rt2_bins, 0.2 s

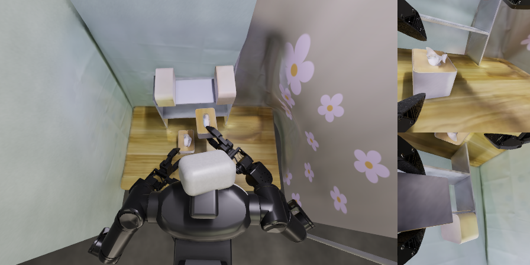R 364 -13 316, 70 71 -12, 17 0 99, 83. L 293 129 104, 75 -54 -39, -48 -3 -88, 92. Camera 30 12 1263, 32 1 -95, 2 -100 -1

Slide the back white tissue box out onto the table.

0 127 128 103 128 134 128 88 128 128 128 128 128 128 0
